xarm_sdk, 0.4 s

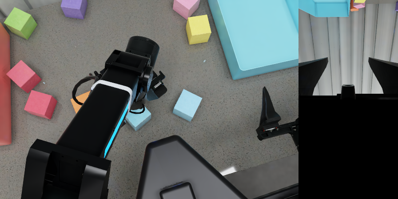R 248 -262 270, 99 -6 -14, 6 100 1, 84. L 338 23 112, -1 1 -100, -37 93 1, 74. Camera 152 46 860, 25 -8 -96, -30 -95 0
right.set_servo_cartesian([248.3, -262.1, 270.1, 175.9, 82.0, 172.5])
right.set_gripper_position(850)
left.set_servo_cartesian([337.7, 23.1, 111.6, 179.5, -0.1, -158.4])
left.set_gripper_position(755)

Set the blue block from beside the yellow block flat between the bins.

left.set_servo_cartesian([335.8, 22.9, 89.4, 179.7, 0.4, -156.7])
left.set_gripper_position(846)
